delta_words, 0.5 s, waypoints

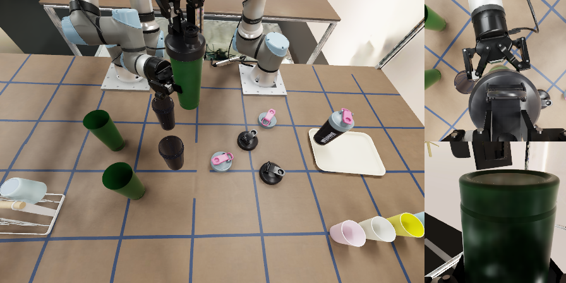R -39 359 399, 75 -26 -60, 63 0 78, 75. L -46 204 404, 0 100 1, 75 -1 66, 31. Camera 709, 5 86 50, 100 -6 0

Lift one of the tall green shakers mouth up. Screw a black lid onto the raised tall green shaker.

R right 0 tipaway 0 close 41 L down 6 tipaway 0 close 31
